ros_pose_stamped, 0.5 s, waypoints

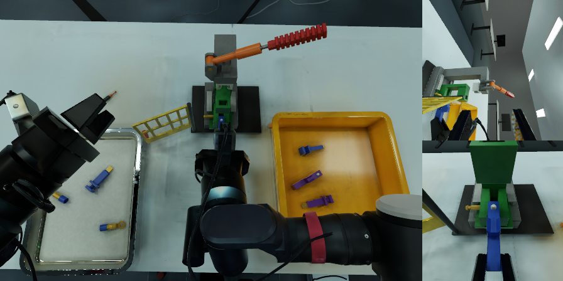R 288 -12 63, 82 0 -58, 0 -100 0, 14. L 287 190 270, 78 -61 -10, 2 -13 99, 47. Camera 139 14 612, 29 0 -96, 1 -100 1
right_pose: {position: {x: 0.2876, y: -0.0123, z: 0.0633}, orientation: {x: -0.888, y: 0.001, z: -0.460, w: 0.002}}
right_gripper: {position: 0.0139}
left_pose: {position: {x: 0.2871, y: 0.1904, z: 0.2698}, orientation: {x: 0.680, y: 0.295, z: 0.320, w: 0.591}}
left_gripper: {position: 0.0468}

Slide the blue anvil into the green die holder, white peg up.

right_pose: {position: {x: 0.2944, y: -0.0132, z: 0.0630}, orientation: {x: -0.888, y: 0.000, z: -0.460, w: 0.000}}
right_gripper: {position: 0.0000}
left_pose: {position: {x: 0.2871, y: 0.1902, z: 0.2698}, orientation: {x: 0.680, y: 0.295, z: 0.320, w: 0.590}}
left_gripper: {position: 0.0480}
